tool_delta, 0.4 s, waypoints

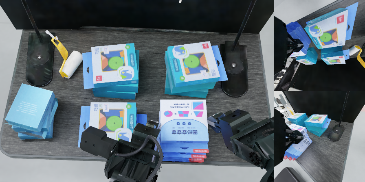R 190 793 292, -34 76 54, 32 64 -70, 0. L 44 797 279, 29 67 69, 19 -74 64, 0. Camera 907, 0 91 42, 100 0 0

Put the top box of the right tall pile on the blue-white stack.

R507506494500499499500 L509501494500499500500
